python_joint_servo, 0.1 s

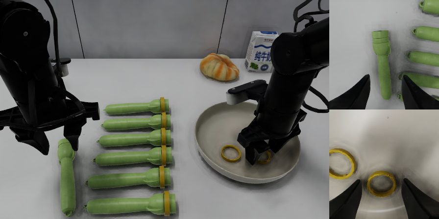R joints 19 116 -66 -2 47 -9, 328 -208 21, -3 -1 -100, 46 -89 0, 52. L joints -31 100 -61 7 51 -45, 286 158 90, 8 3 -100, 18 -98 -2, 39. Camera 10 -10 429, 73 -1 -68, 0 -100 1
right.servo_j([0.329, 2.028, -1.153, -0.031, 0.828, -0.151])
right.gripper.move(0.052)
left.servo_j([-0.539, 1.746, -1.065, 0.116, 0.893, -0.786])
left.gripper.move(0.039)

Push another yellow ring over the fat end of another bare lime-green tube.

right.gripper.move(0.051)
left.servo_j([-0.532, 1.733, -1.014, 0.121, 0.852, -0.869])
left.gripper.move(0.040)
